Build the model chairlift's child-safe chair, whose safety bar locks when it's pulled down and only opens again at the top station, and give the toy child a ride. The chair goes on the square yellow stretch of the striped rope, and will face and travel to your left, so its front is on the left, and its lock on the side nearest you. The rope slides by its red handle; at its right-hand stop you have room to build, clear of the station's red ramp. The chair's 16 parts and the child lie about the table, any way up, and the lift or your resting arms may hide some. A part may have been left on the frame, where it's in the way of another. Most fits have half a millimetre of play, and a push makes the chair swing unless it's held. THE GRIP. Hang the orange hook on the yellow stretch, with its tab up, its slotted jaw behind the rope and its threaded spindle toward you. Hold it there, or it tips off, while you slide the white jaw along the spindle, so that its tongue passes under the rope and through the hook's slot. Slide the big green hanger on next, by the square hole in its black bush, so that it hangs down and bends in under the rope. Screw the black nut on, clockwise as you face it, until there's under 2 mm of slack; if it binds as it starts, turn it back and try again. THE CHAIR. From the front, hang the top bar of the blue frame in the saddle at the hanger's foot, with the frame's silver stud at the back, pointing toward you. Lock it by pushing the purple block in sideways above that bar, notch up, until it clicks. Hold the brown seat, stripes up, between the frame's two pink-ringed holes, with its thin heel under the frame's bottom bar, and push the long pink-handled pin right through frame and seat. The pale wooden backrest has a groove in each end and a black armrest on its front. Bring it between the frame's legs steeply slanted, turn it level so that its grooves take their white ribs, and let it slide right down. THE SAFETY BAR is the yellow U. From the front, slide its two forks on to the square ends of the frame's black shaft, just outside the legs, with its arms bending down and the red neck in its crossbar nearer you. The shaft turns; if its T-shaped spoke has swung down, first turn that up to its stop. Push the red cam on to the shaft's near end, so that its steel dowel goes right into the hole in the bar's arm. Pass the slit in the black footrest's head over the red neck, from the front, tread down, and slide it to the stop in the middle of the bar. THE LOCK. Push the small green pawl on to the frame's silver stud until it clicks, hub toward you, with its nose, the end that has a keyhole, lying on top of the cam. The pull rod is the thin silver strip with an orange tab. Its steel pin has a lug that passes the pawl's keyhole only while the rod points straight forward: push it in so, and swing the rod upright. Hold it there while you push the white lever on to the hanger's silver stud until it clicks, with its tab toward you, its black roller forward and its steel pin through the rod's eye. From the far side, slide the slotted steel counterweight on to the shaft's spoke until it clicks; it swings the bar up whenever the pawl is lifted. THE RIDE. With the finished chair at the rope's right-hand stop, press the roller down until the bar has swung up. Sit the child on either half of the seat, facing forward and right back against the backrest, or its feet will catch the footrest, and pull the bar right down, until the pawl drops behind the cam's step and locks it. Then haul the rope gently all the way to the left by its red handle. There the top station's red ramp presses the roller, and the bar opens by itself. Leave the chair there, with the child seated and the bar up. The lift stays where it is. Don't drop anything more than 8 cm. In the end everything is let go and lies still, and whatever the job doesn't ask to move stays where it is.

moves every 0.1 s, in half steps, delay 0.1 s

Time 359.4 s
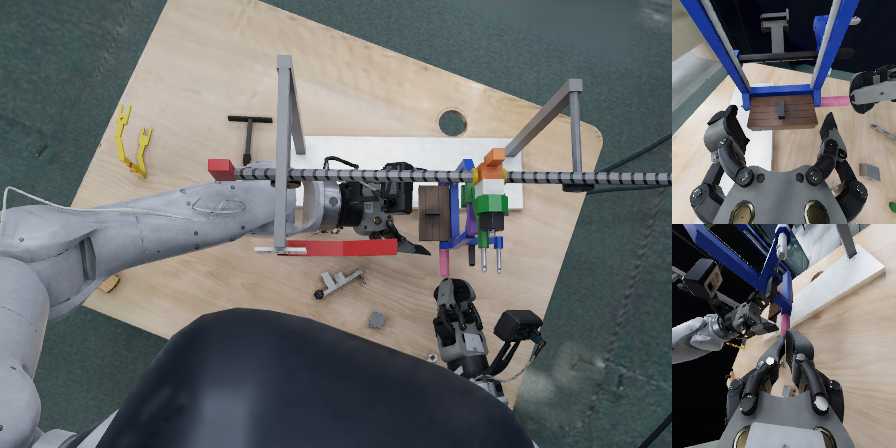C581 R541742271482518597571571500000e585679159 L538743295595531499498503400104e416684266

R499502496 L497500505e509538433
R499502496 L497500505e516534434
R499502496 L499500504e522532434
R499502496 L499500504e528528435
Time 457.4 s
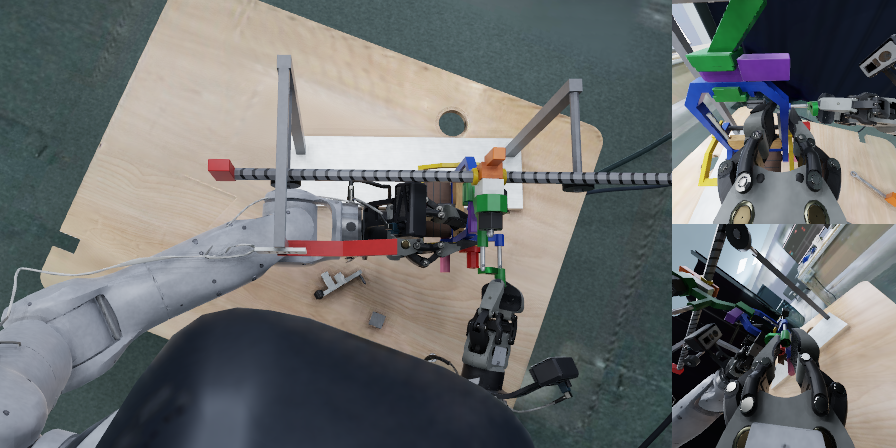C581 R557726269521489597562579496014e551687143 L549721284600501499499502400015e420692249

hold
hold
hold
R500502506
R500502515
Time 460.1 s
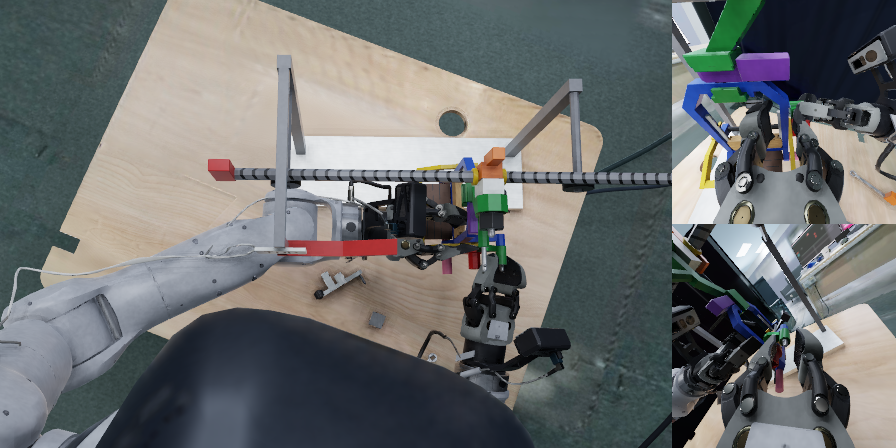C581 R557727277517486598580560495024e552691149 L549721284600501498498502400025e419692249

R502496499
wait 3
R497500480 L476500502
R494504462 L453502502
R501512442494498500500 L428522494494492518500
R511514431485496500500 L418538486490486532500
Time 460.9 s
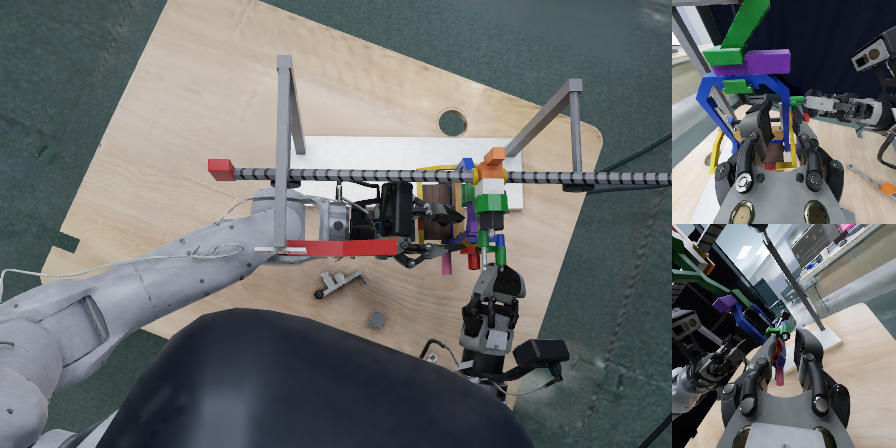C581 R557727271517486598580560495024e553687145 L541723285600506501501501400025e412691246

R533516421474496496500 L404556472486478549500
R549518417466494497500 L396574465483472562500
R551514427466494497500 L395574455478472566513
R545512436470494495500 L396576457478470568513
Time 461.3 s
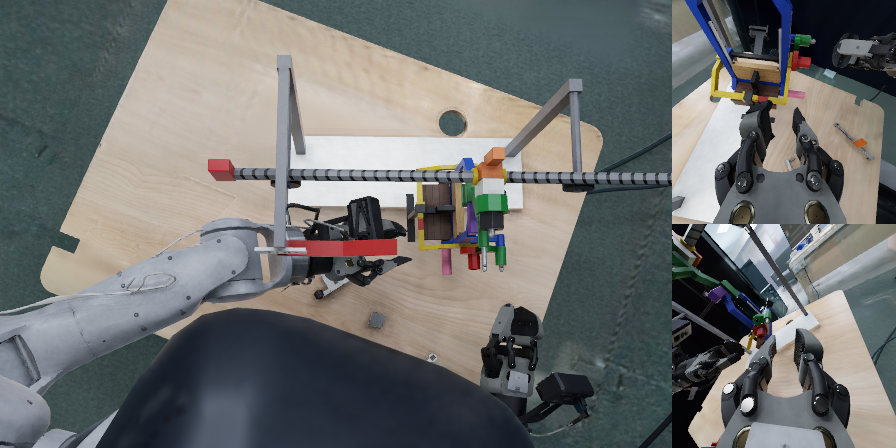C581 R565731256514506599580558485024e560677134 L520738279586548516521493403030e398689236

R533508452476494496500 L400572458480472567520
R526506464482494496500e541452483 L404572457480472567513
R514502482491498498500 L422560463482476556508e520512468
R504502493 L439550464485480545500e531514475
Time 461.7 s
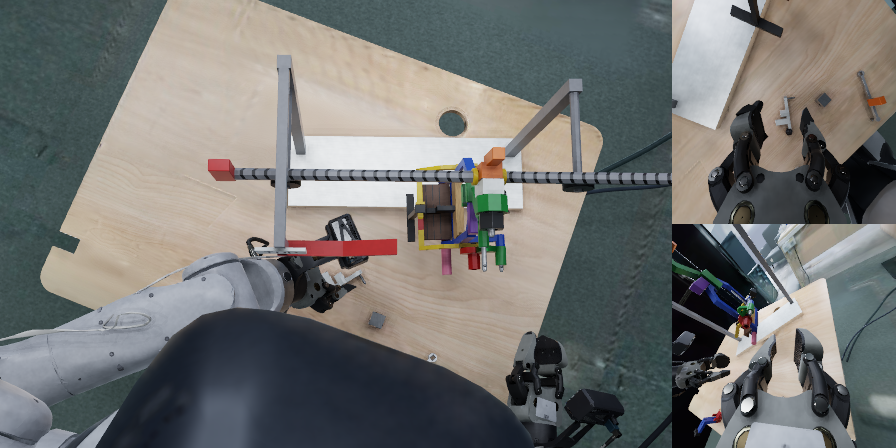C581 R571732249512518598582554480024e567668129 L499754272549584521544497410049e395688229

L455538477490484534500
L466532480493490527500
L483516490495496514500
L497504497
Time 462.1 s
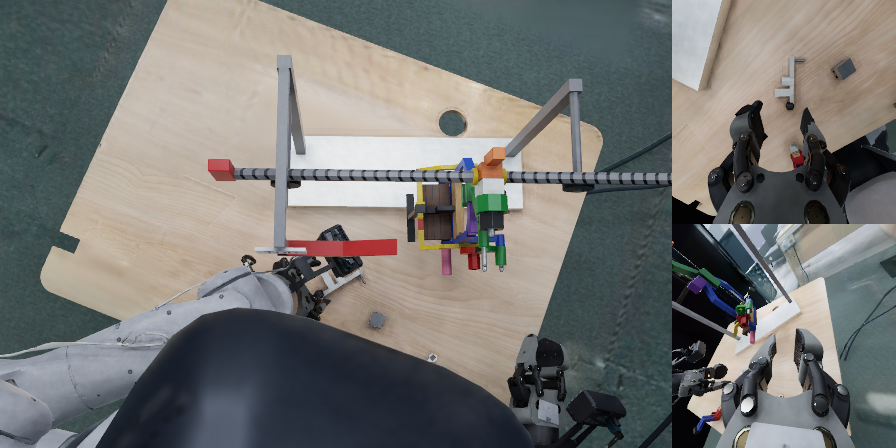C581 R571732249512518598582554480024e568667129 L492760269531593520552501415049e399690226

hold
hold
L507514502499502502500
L512524505
L516530506497500503500
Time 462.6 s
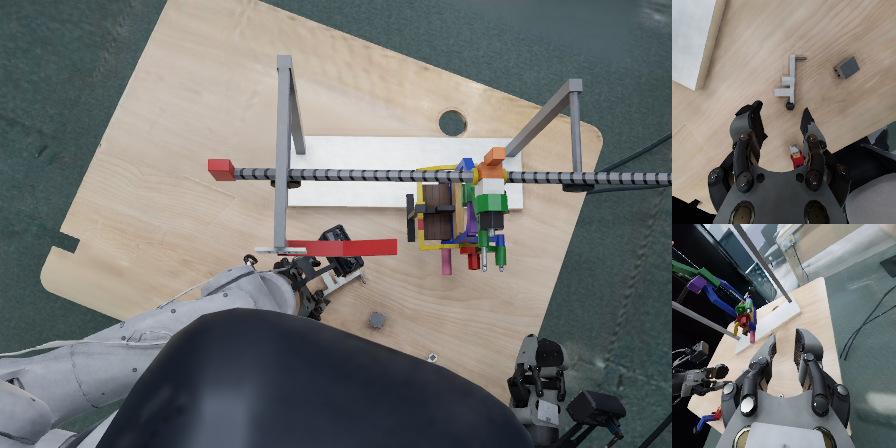C581 R571732249512518598582554480024e568667129 L493762270530594519552501414049e401691227

L516532506
L516530506
L511528503
L509524502
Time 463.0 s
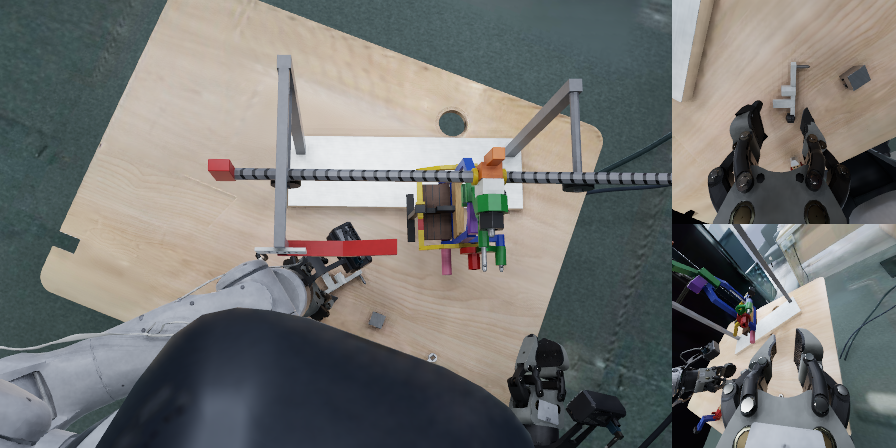C581 R571732249512518598582554480024e568667129 L495768271529594518552500415049e405692228

L509522502
L507514502500502500460
L502504501500502500460
L502500499500502500461
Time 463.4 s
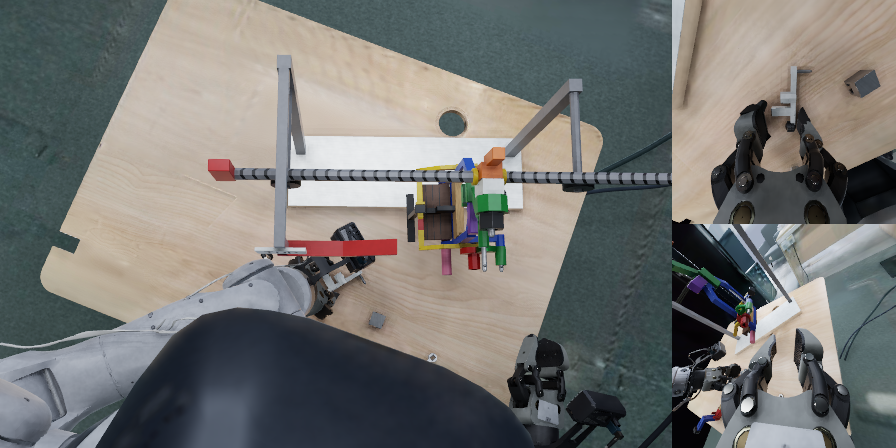C581 R571732249512518598582554480024e568667129 L496771271529594518552500414031e407693228

L502500499500502500469
L500500500500500500469
L499500498500500500469
L499492498
L499482498
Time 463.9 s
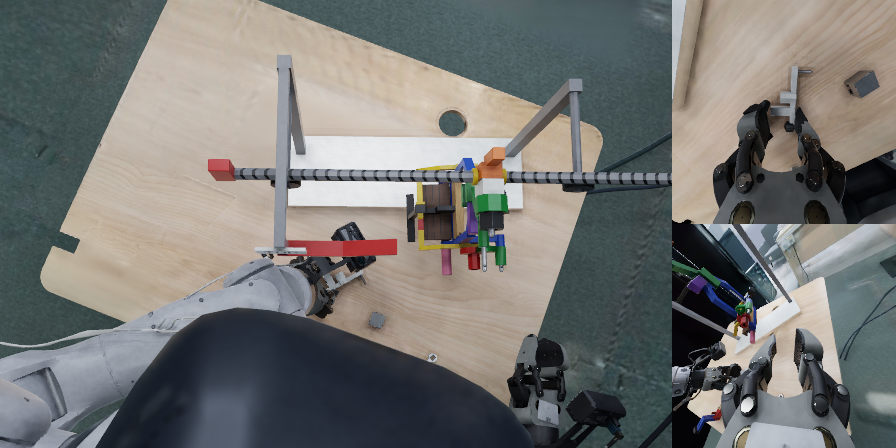C581 R571732249512518598582554480024e568667129 L496770271529594518551500414031e406693229

L500464500
L500450500
L501466502
L500488500
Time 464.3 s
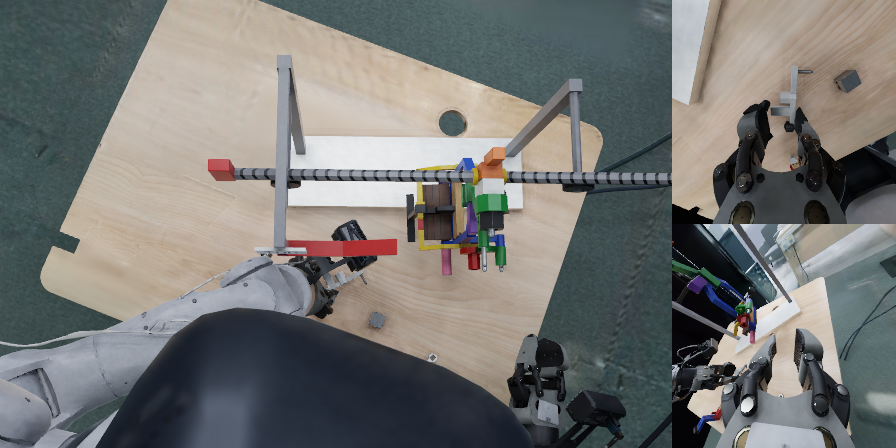C581 R571732249512518598582554480024e568667129 L497762271529594518551500414031e405692229

hold
hold
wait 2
R486478493506488500500 L479490497498498499490
R470458487514478498500 L457480495495496495490
